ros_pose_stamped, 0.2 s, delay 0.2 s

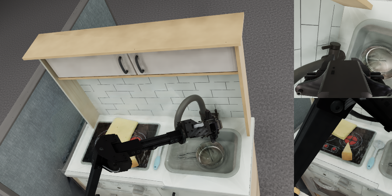R 385 -284 146, 62 10 -78, -75 -25 -62, 30. Camera -175 -506 970, 57 42 -71, 29 -91 -31
pose: {position: {x: 0.3847, y: -0.2836, z: 0.1455}, orientation: {x: -0.755, y: 0.566, z: -0.230, w: 0.236}}
gripper: {position: 0.0303}

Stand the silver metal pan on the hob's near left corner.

pose: {position: {x: 0.3349, y: -0.2944, z: 0.1083}, orientation: {x: -0.872, y: 0.469, z: -0.098, w: 0.102}}
gripper: {position: 0.0317}
